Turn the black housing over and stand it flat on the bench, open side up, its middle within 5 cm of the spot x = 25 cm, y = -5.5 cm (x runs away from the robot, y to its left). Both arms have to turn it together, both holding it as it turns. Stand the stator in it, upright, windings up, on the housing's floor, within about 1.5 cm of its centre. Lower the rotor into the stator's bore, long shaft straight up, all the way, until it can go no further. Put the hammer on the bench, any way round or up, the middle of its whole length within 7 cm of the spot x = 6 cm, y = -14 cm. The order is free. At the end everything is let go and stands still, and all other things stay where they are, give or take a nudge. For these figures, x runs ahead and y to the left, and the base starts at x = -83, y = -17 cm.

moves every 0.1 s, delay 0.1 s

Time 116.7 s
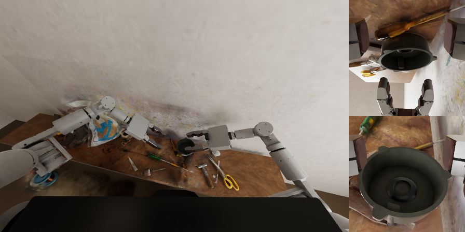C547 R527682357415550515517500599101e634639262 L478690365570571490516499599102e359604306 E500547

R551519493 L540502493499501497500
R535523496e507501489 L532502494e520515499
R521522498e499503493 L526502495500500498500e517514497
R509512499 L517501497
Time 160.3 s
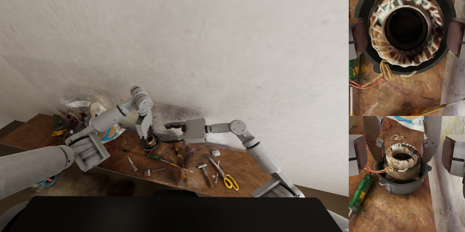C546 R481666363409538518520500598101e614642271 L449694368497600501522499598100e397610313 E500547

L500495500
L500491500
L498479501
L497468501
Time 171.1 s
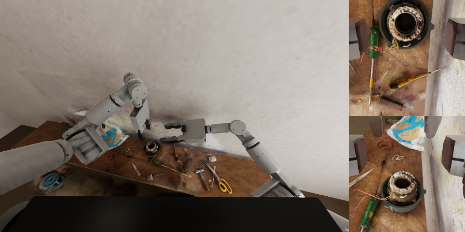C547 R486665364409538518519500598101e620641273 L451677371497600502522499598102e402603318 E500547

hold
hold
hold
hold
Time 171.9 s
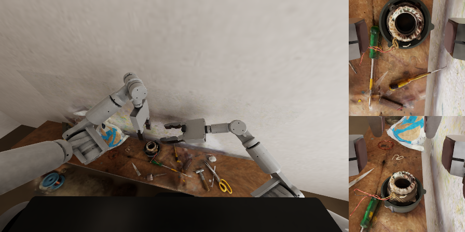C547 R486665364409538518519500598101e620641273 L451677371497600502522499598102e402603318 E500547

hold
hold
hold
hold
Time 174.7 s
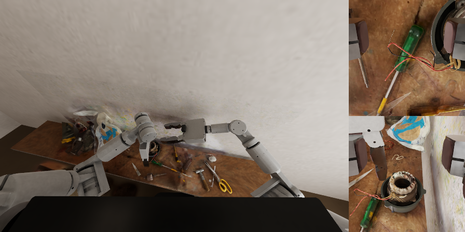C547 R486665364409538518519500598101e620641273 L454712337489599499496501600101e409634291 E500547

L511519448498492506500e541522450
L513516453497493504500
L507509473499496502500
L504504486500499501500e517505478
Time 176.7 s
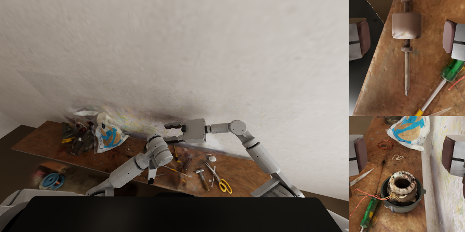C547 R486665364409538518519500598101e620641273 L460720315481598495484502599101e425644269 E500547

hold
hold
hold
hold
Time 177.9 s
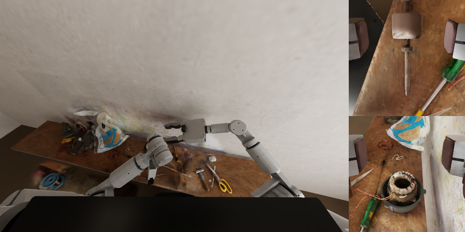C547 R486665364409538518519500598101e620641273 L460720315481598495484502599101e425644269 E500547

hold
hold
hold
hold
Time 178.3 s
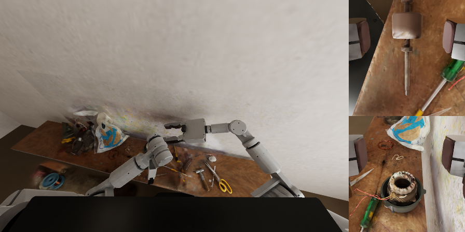C547 R486665364409538518519500598101e620641273 L460720315481598495484502599101e425644269 E500547

hold
hold
L500499500500500500505
hold
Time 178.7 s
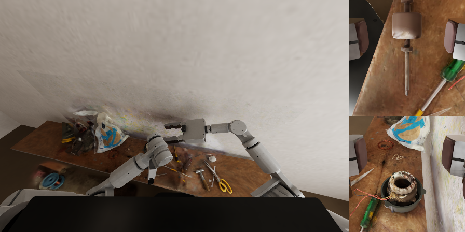C547 R486665364409538518519500598101e620641273 L460720315481598495484502599102e425644269 E500547

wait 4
L500504500500499500477
L500509500499499500477
L499514500e509502486
L498516500500498500500e512503481
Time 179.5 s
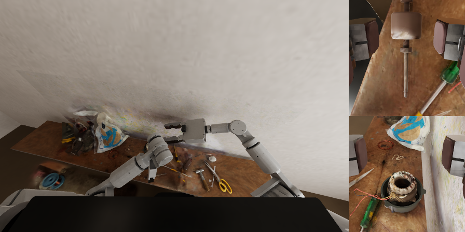C547 R486665364409538518519500598101e620641273 L458722316480598495483502599078e425644269 E500547

L501518496
L500518498
L498518499500499500505
L497517499e504502488
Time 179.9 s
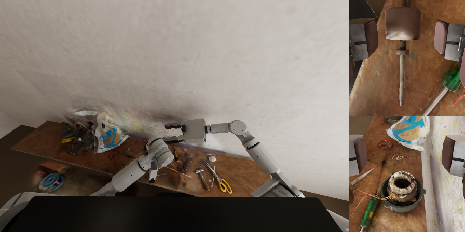C547 R486665364409538518519500598101e620641273 L459729316482598494482502598078e427645264 E500547

L497515498e505502488
L498513496499500500506
L499507499
L499503499
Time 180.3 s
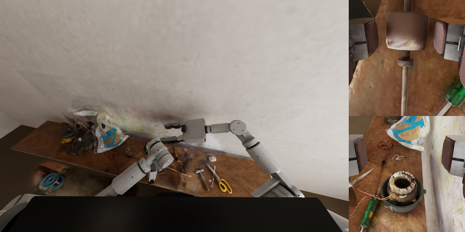C547 R486665364409538518519500598101e620641273 L457735316481598494481502598076e427646261 E500547

L499502499500500500471
L498501499500500500468
L498500500
L498500500500500500509
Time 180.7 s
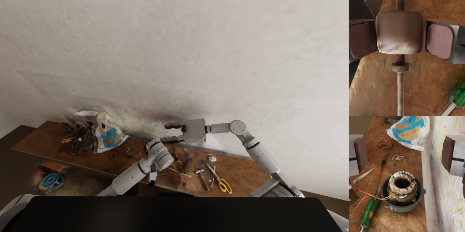C547 R486665364409538518519500598101e620641273 L458736315481598494481503598033e427646261 E500547

L498500500
L498500500
L499492499500500500508
L499484499
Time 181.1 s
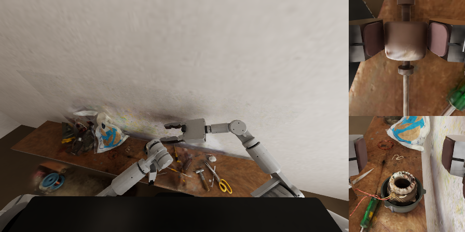C547 R486665364409538518519500598101e620641273 L457736315481598494481503598044e426646261 E500547

L500478500500500500505
L501475500500500500506e511496500
L502478500e510496500
L502482500500500500510
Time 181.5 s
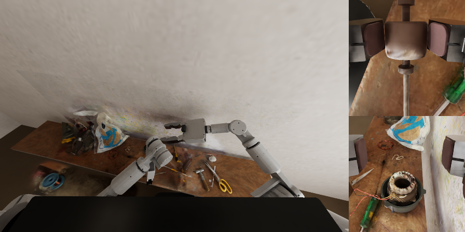C547 R486665364409538518519500598101e620641273 L455728314480598493481503598044e428646261 E500547

L500489501
L501494501
L500497500500500500506
hold
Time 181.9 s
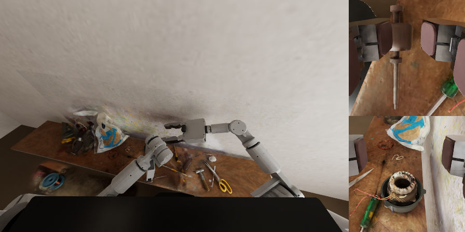C547 R486665364409538518519500598101e620641273 L455724314480598493480503598044e430645261 E500547

hold
hold
L500500500500500500505
hold
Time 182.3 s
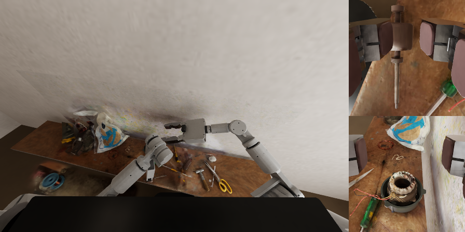C547 R486665364409538518519500598101e620641273 L455724314480598493480503598044e430645261 E500547

hold
hold
L500499500500500500507
hold
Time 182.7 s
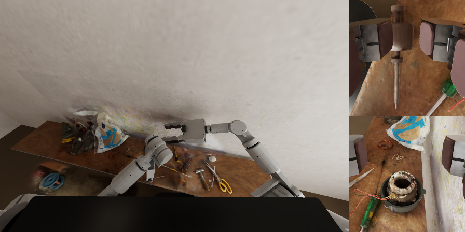C547 R486665364409538518519500598101e620641273 L455724314480598493480503598044e430645261 E500547

hold
hold
L500500500500500500507
hold
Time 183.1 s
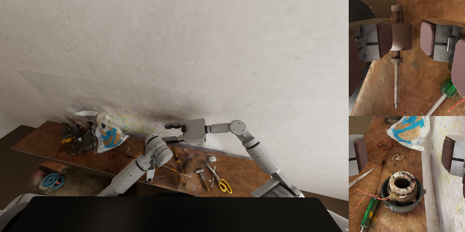C547 R486665364409538518519500598101e620641273 L455724314480598493480503598045e430645261 E500547

hold
hold
L500499500500500500506
hold
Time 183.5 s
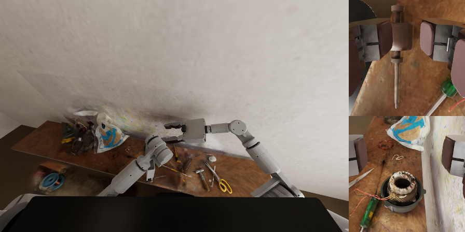C547 R486665364409538518519500598101e620641273 L455724314480598493480503598045e430645261 E500547

hold
hold
L500500500500500500507
hold
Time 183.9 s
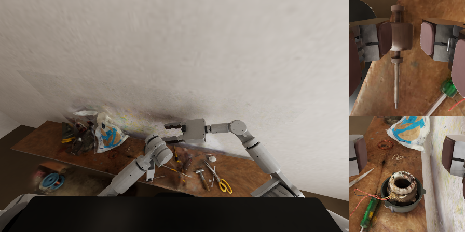C547 R486665364409538518519500598101e620641273 L455724314480598493480503598045e430645261 E500547

hold
hold
L500499500500500500506
hold
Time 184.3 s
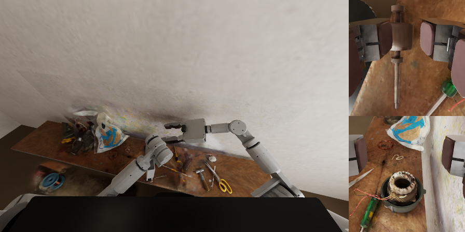C547 R486665364409538518519500598101e620641273 L455724314480598493480503598045e430645261 E500547

hold
hold
L500500500500500500508
hold
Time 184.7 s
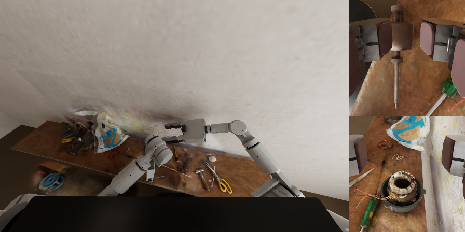C547 R486665364409538518519500598101e620641273 L455724314480598493480503598045e430645261 E500547

hold
hold
L500499500500500500505
hold
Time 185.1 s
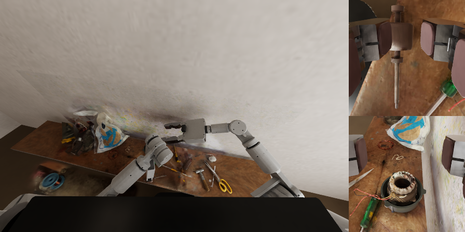C547 R486665364409538518519500598101e620641273 L455724314480598493480503598045e430645261 E500547

hold
L500500500500500500505
L500500500500500500505
hold
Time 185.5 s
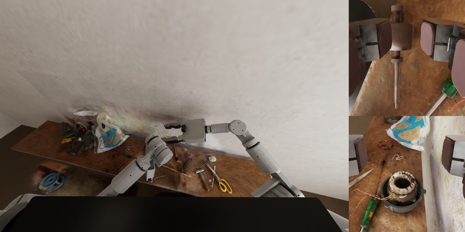C547 R486665364409538518519500598101e620641273 L455724314480598493480503598044e430645261 E500547

hold
L500499500500500500506
hold
hold
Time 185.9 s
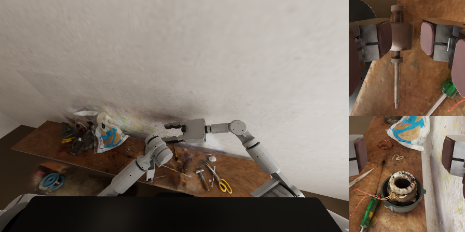C547 R486665364409538518519500598101e620641273 L455724314480598493480503598044e430645261 E500547

hold
L500500500500500500507
hold
hold
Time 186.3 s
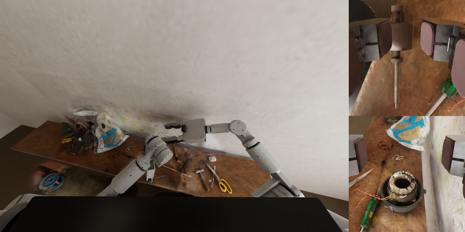C547 R486665364409538518519500598101e620641273 L455724314480598493480503598044e430645261 E500547

hold
L500499500500500500507
hold
hold
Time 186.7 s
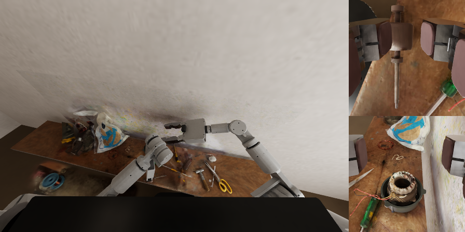C547 R486665364409538518519500598101e620641273 L455724314480598493480503598043e430645261 E500547

hold
L500500500500500500507
hold
hold
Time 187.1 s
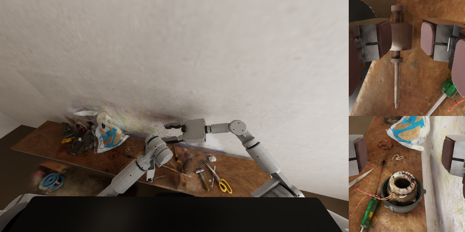C547 R486665364409538518519500598101e620641273 L455724314480598493480503598044e430645261 E500547

hold
L500499500500500500507
hold
hold
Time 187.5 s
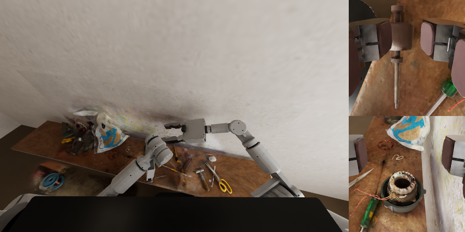C547 R486665364409538518519500598101e620641273 L455724314480598493480503598044e430645261 E500547

hold
L500500500500500500506
hold
hold
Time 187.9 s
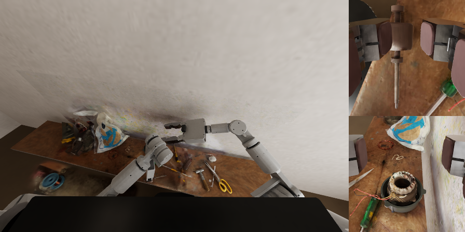C547 R486665364409538518519500598101e620641273 L455724314480598493480503598043e430645261 E500547

hold
L500499500500500500507
hold
hold
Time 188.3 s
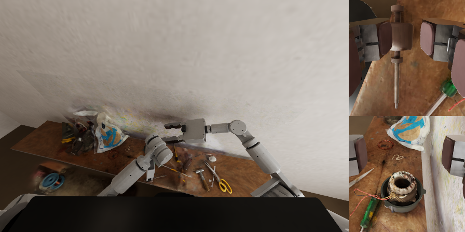C547 R486665364409538518519500598101e620641273 L455724314480598493480503598043e430645261 E500547

hold
L501500500500500500507
hold
hold
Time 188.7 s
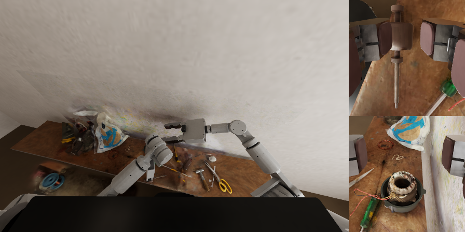C547 R486665364409538518519500598101e620641273 L455724314480598493480503598043e430645261 E500547

hold
L500499500500500500508
hold
hold
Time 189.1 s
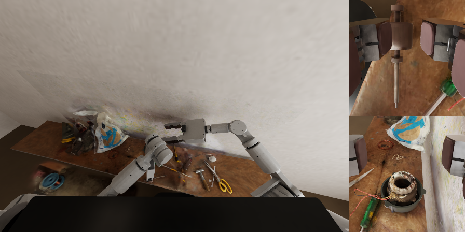C547 R486665364409538518519500598101e620641273 L455724314480598493480503598043e430645261 E500547

hold
L500500499500500500506
hold
hold
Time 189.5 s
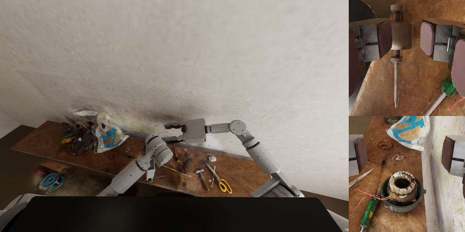C547 R486665364409538518519500598101e620641273 L456724314480598493480503598042e430645261 E500547

hold
L500499501500500500505
L499499500
L499500500
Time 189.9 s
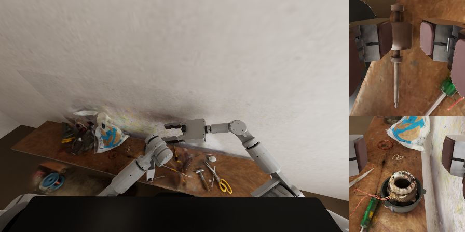C547 R486665364409538518519500598101e620641273 L456724314480598493480503598041e430645261 E500547

L500500500500500500505
L500500500500500500506
hold
hold
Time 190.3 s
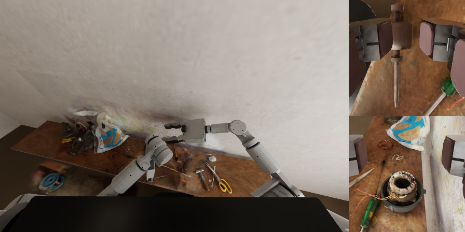C547 R486665364409538518519500598101e620641273 L456724314480598493480503598041e430645261 E500547

L500499500500500500506
hold
hold
hold
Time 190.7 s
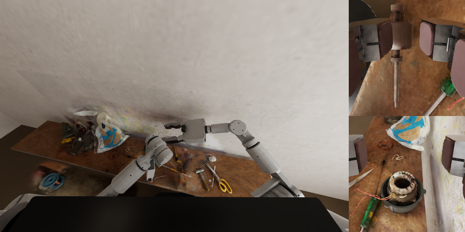C547 R486665364409538518519500598101e620641273 L456724314480598493480503598041e430645261 E500547

L500500500500500500506
hold
hold
hold
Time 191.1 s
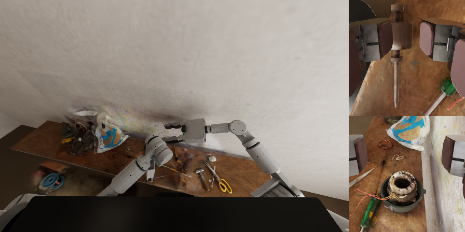C547 R486665364409538518519500598101e620641273 L456724314480598493480503598041e430645261 E500547

L500499500500500500505
hold
hold
hold
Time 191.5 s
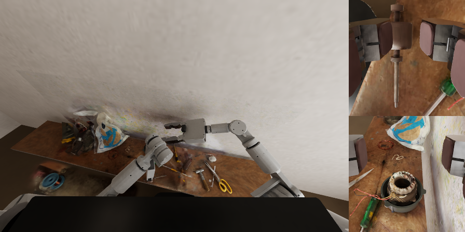C547 R486665364409538518519500598101e620641273 L456724314480598493480503598041e430645261 E500547

L501499500500500500506
hold
hold
hold
